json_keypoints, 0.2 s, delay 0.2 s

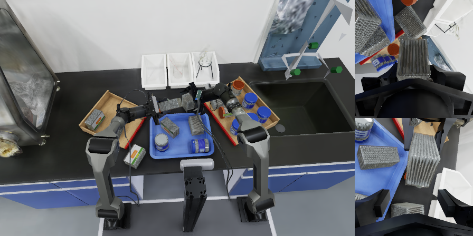R 488 -36 177, 29 68 -68, 71 32 63, 83. L 469 68 176, 43 -86 -29, 80 20 57, 45. Camera -174 33 1032, 55 -2 -83, -5 -100 -1
{"right": {"points": [453.0, -116.7, 258.4, 451.3, -52.2, 144.8, 524.8, -19.1, 209.5]}, "left": {"points": [417.4, 170.9, 210.6, 494.6, 74.8, 194.1, 442.4, 61.5, 157.0]}}

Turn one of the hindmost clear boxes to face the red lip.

{"right": {"points": [462.7, -147.0, 239.1, 480.5, -109.5, 114.9, 538.6, -55.8, 183.7]}, "left": {"points": [440.0, 187.7, 228.3, 528.9, 104.6, 214.6, 495.8, 88.4, 183.4]}}
